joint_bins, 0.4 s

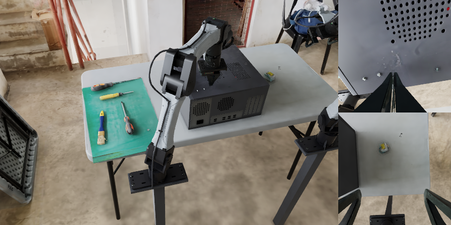R joints -13 78 98 -85 -5 -10, 275 -394 302, 44 -1 -90, -3 -100 -1, 98. L joints -47 114 118 -91 0 -40, 256 68 200, 3 -4 -100, -13 -99 3, 4. Camera -595 449 906, 70 -17 -69, -24 -97 0

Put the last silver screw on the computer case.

128 128 128 128 128 128 255 128 129 129 127 128 129 0
